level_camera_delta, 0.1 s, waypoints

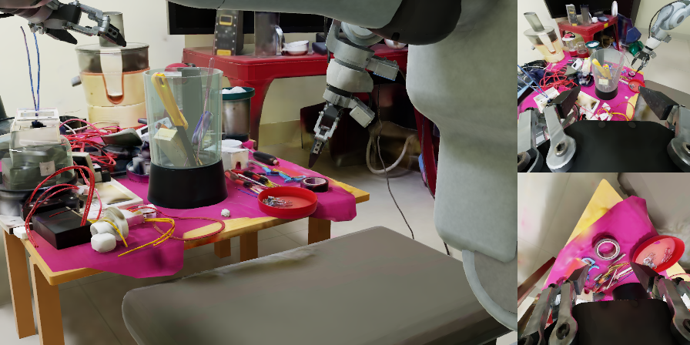R 113 332 1187, -32 95 7, -23 -1 -97, 77. L -251 79 966, 42 47 78, 88 0 -47, 101. Camera 398, 0 29 96, 100 0 0

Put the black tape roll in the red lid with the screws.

R504524502500500499501 L500500500500500500499
